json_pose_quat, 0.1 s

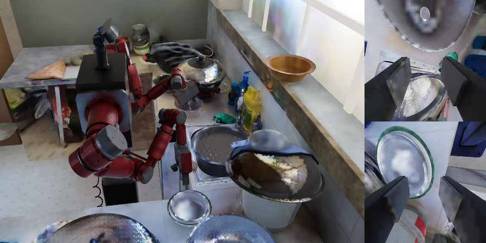R 302 -247 140, 2 -34 -94, -8 94 -34, 40. L 438 387 119, 35 20 -92, 82 41 40, 40. Camera 153 -1248 1134, 11 82 -56, 99 -14 0
{"right": {"position": [0.302, -0.247, 0.140], "rotation": [0.005, -0.040, 0.984, -0.173], "gripper": 0.040}, "left": {"position": [0.438, 0.387, 0.119], "rotation": [0.099, 0.514, 0.833, 0.180], "gripper": 0.040}}

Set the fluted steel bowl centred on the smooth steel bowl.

{"left": {"position": [0.385, 0.417, 0.104], "rotation": [0.076, 0.413, 0.893, 0.160]}}
